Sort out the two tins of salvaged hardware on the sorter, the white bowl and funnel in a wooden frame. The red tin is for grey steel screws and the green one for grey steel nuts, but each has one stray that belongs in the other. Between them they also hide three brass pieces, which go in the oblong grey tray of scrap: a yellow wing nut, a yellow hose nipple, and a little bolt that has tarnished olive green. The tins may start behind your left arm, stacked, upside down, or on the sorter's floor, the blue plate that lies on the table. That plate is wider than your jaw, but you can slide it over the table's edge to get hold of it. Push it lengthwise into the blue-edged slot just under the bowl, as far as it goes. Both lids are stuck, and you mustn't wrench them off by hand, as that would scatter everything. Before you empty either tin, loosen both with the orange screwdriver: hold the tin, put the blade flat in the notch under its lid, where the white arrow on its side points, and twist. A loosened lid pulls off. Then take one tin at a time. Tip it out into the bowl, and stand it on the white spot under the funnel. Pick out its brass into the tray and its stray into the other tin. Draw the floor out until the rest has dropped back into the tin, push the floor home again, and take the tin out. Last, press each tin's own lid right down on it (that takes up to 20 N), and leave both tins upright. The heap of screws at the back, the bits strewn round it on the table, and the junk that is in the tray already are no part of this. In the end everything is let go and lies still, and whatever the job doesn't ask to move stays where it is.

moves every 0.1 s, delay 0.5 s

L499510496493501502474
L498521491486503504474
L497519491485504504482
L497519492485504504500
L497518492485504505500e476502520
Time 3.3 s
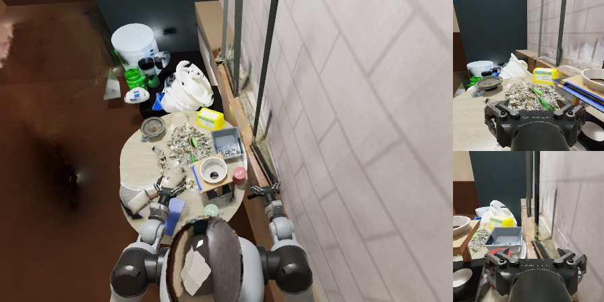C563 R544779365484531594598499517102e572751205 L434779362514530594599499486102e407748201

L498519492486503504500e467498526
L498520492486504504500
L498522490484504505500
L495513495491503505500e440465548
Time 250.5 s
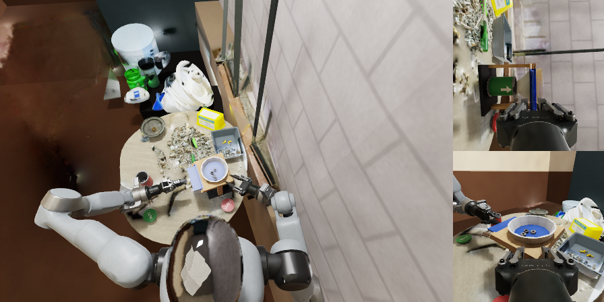C563 R501775356423539551555499583037e577764232 L452778354594502534502400500023e360695298

R501507498
R501507498
R501507498
R501507498
R501507498
R501507498
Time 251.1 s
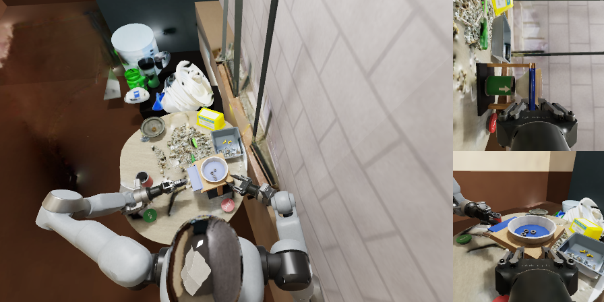C563 R501775356423539551555499583037e577764232 L453778354594500535499400502023e360696298

R501507498
R501507498
R501507498
R501507498 L506500502
R501507498 L511500504
R501507498 L513500503
R501507498 L508500500
R501507498 L506500500e498503496
R501507498 L507500501e498504496
R501507498 L507499502
R501507498 L506500501
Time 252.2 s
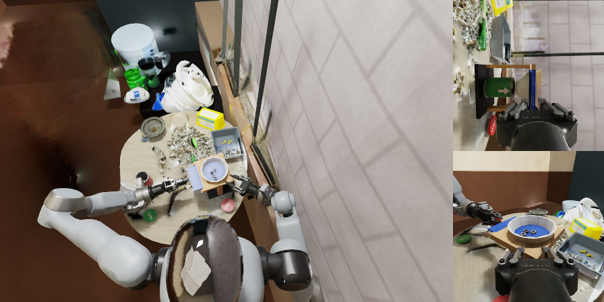C563 R501775356423539551555499583037e577764232 L456778356594500535499400501023e360697299

R501507498 L507500501
R501507498 L507500501
R501507498 L505499500500500500495
R501507498 L502500499500500500495
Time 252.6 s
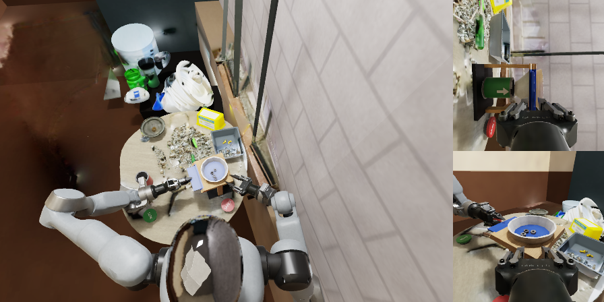C563 R501775356423539551555499583037e577764232 L458778356594500535499400501023e361698299

R501507498 L501500499501500500493
R501507498 L500500499501500500493
R501507498 L500500499500500500493
R501507498 L500500500500500501494
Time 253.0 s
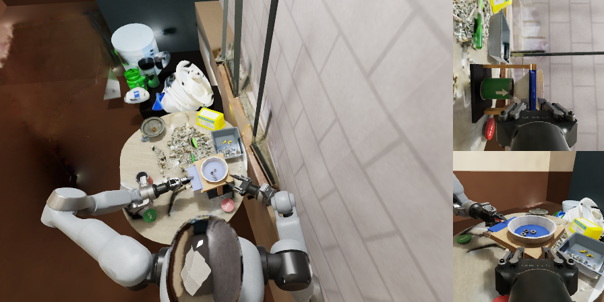C563 R501775356423539551555499583037e577764232 L460778357594500535499400501022e361698300

R501507498 L500500500500500501495
R501507498 L500499499500500500495
R501507498 L500500499500500500495
R501507498 L500500499500500500495
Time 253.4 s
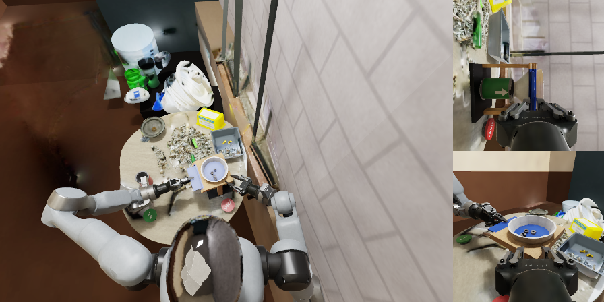C563 R501775356423539551555499583037e577764232 L461778357594499535499400501015e361698300

R501507498 L500500499500500500495
R501507498
R501507498 L500500499500500500506
R501507498
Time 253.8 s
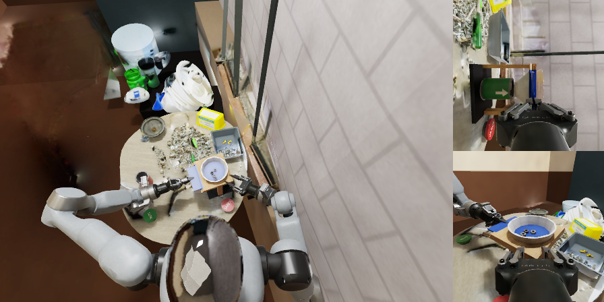C563 R501775356423539551555499583037e577764232 L461778357594500535499400501005e361698300

R501507498
R501507498
R501507498
R501507498
R501507498
R501507498
R501507498
R501507498
R501507498
R501507498
R501507498
R501507498 L490500496
R501507498 L480500493
R501507498 L474500492
R501507498 L474500493
R501507498 L473500494e490500481
R501507499 L473500495e490501480
R501507499 L473500496
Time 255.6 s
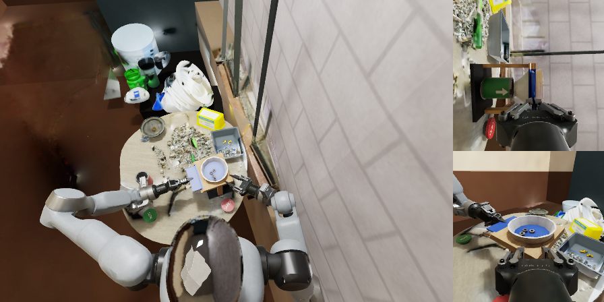C563 R501775356423539551555499583037e577764232 L459778356594500535499400501005e360698299

R501507498 L476500497
R501507498 L484500499
R501507499 L486500499
R501507499 L486499499
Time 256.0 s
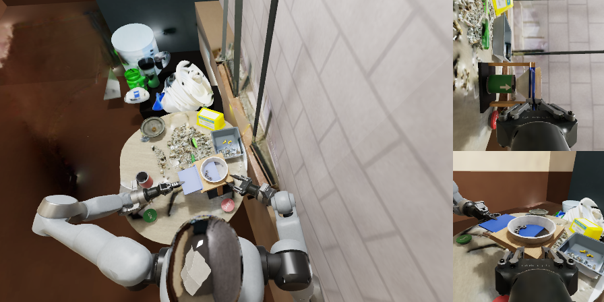C563 R501775356423539551555499583037e577764232 L449778351594500534499400501005e357697292

R501507498 L486500500e496503489
R501507498 L492500501e497504490
R501507499 L492500502
R501507499 L492500501
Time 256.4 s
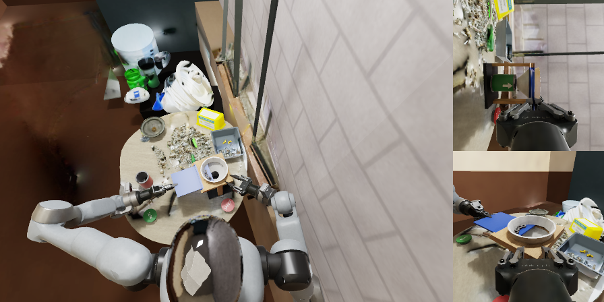C563 R501775356423539551555499583037e577764232 L441778349594500535499400501005e355696288

R501506498 L490499501
R501507498 L491499501
R501507499 L491500501
R501507499 L493500501
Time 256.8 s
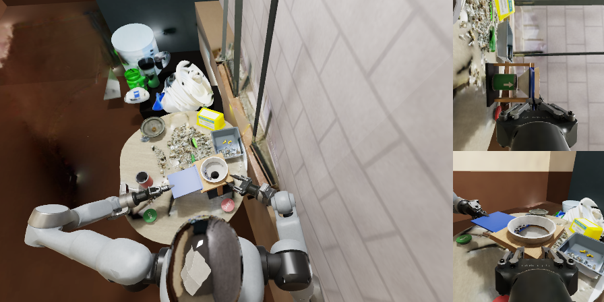C563 R501775356423539551555499583037e577764232 L438778347594500535499400501005e354697285

R501507498 L495500502
R501507498 L497500502
R501507499 L497500503
R501507499 L497500503
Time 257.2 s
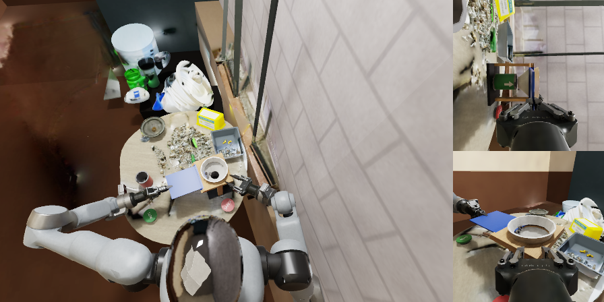C563 R501775356423539551555499583037e577764232 L435778346594500535499400501005e354697284

R501506498 L497500502e499502496
R501507498 L498500502e499502496
R501507499 L498500503
R501507499 L498499503
